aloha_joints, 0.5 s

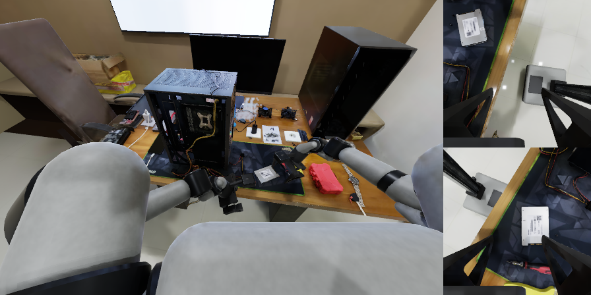R joints -14 51 -23 -97 -14 -12 -81, 459 -195 65, -17 45 -88, 93 37 1, 89. L joints -8 51 -53 -135 -7 50 -36, 341 -1 64, 7 -53 -85, -99 -14 0, 89. Torso joints 658. Base. Camera 62 61 634, 70 0 -72, 0 -100 0
[-0.144, 0.884, -0.923, -2.354, -0.116, 0.868, -0.632, 0.99, -0.252, 0.883, -0.407, -1.692, -0.249, -0.202, -1.416, 0.99, 0.658, 0.000, 0.000, 0.000]

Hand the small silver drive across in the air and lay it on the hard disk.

[-0.144, 0.884, -0.923, -2.354, -0.116, 0.868, -0.632, 0.99, -0.251, 0.883, -0.407, -1.692, -0.248, -0.202, -1.416, 0.99, 0.658, 0.025, -0.002, 0.011]
